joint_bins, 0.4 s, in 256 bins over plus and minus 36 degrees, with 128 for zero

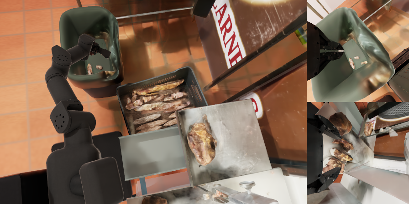R joints 32 -23 -79 -153 -17 73 80, 266 -442 148, 76 30 -58, 37 -93 1, 108. L joints -132 117 -161 -58 1 12 -35, 37 817 -229, 0 32 -95, -54 -80 -27, 8. Camera 194 59 1148, 13 23 -96, 98 -18 9

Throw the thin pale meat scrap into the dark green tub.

128 128 128 128 128 128 128 255 138 128 138 120 129 131 127 74
